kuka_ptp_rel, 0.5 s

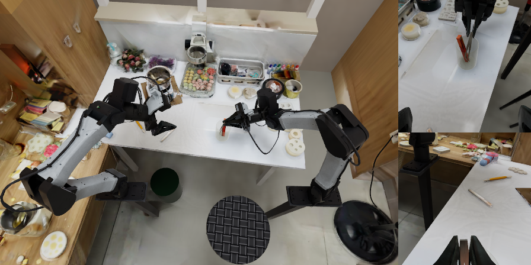R joints 34 107 54 25 -63 -33, 264 -35 143, -18 96 -22, 97 21 12, 11. L joints -27 62 62 -45 36 31, 217 180 265, 25 -78 -58, -95 -30 0, 87. Camera -192 50 933, 46 3 -89, 3 -100 -2

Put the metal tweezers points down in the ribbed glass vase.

R: PTP_REL {A1 0.16, A2 2.54, A3 -0.57, A4 3.34, A5 0.15, A6 0.17}
R: GRIP(0.0)
L: GRIP(88.0)
